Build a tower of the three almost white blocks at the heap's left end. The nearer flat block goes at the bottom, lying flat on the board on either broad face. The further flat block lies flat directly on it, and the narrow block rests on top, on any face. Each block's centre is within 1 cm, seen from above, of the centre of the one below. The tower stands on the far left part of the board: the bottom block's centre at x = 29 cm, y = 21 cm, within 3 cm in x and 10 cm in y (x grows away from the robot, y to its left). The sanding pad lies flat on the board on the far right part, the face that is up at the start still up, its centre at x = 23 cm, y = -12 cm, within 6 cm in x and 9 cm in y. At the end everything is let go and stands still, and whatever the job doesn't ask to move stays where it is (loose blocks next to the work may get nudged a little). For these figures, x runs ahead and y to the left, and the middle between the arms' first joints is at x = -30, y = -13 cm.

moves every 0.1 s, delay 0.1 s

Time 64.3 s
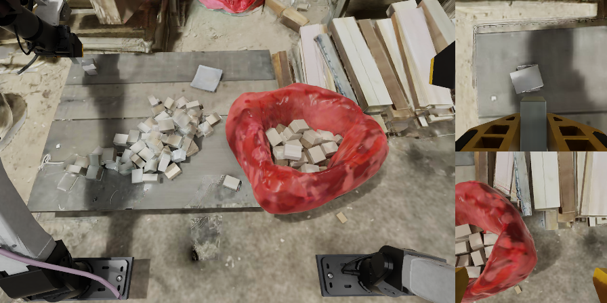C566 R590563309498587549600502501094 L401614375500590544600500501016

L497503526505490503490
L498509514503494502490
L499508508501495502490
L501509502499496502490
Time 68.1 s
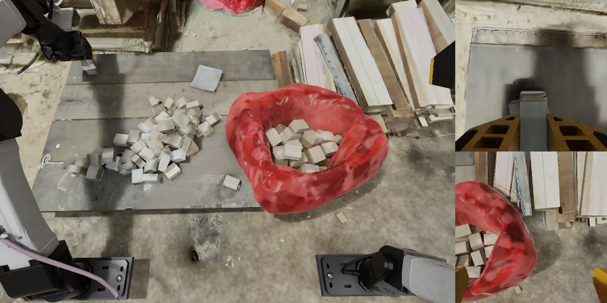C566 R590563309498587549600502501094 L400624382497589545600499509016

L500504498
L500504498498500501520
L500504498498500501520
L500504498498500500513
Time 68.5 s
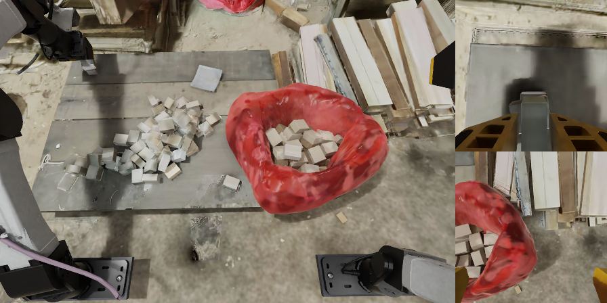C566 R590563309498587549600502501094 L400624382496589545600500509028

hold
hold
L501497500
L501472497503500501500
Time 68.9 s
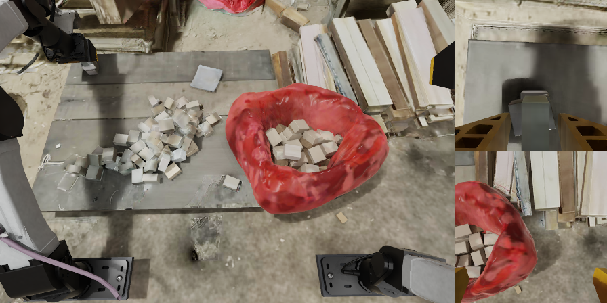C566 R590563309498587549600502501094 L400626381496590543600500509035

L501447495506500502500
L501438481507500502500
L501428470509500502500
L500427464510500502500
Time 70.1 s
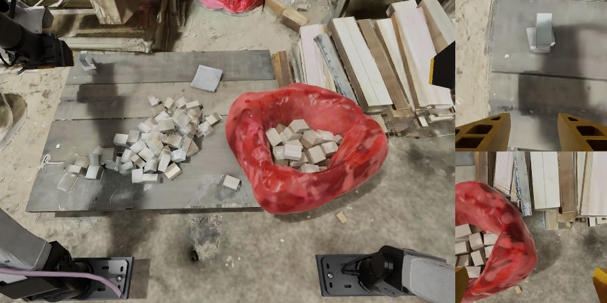C566 R590563309498587549600502501094 L400608359495591542599500512035

L503476493504502501500
L503483497503502500500
L503486498503502500500
L502488500503502500500
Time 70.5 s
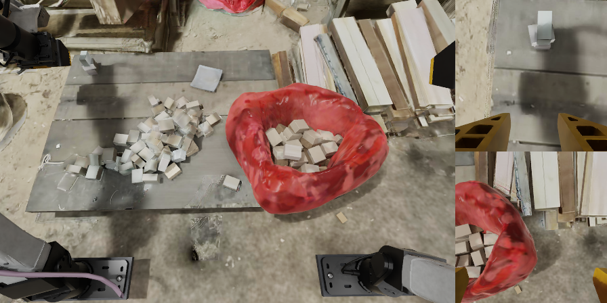C566 R590563309498587549600502501094 L400606358495590542599501511035

L502491501503502500500
L502494501502502500500
L502497501
L502497501
L502497501
L502497500
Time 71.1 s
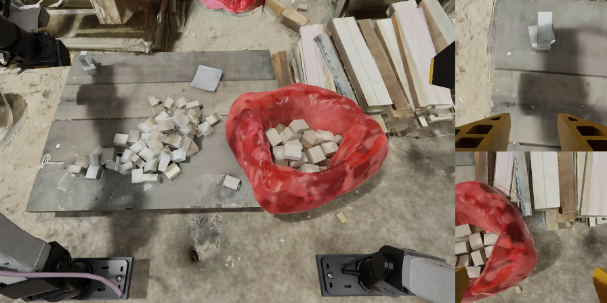C566 R590563309498587549600502501094 L399606358494590543599501511035

L502496501
L502496500
L502496500
L502496500
L502496500
L502496500
L502496500
L502496500
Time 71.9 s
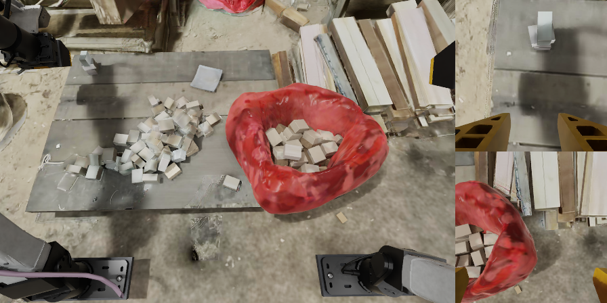C566 R590563309498587549600502501094 L399607358494590543599501511035

L502495501
L502495501
L501495501
L501495500
L501495501
L501495500
L501495500
L502495500
L501495500
L501494501
L501494501
L501494501
L501494501
L501494501
L501494501
L501494501
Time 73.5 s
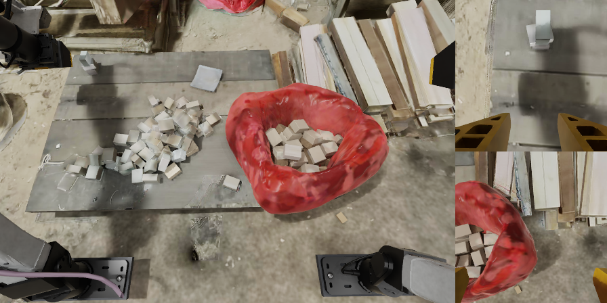C566 R590563309498587549600502501094 L400607358495590543600501510035

L501494501
L500495501
L500495501
L500495501
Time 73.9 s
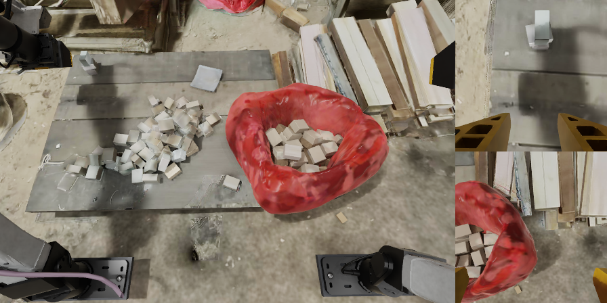C566 R590563309498587549600502501094 L400607358496590543600500510035

L500495501
L500495501
L500495501
L500495501
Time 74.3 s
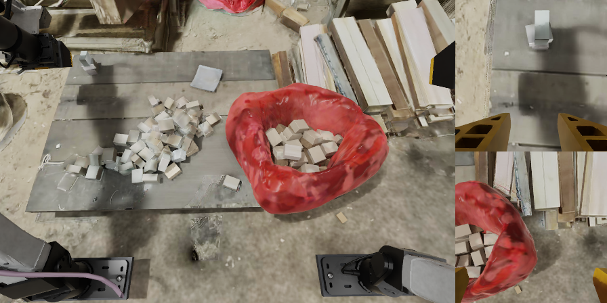C566 R590563309498587549600502501094 L400607358496590543600500510035

L500495500
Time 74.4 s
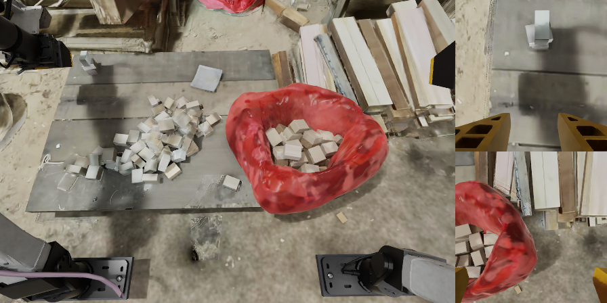C566 R590563309498587549600502501094 L400607358496590543600500510035

done
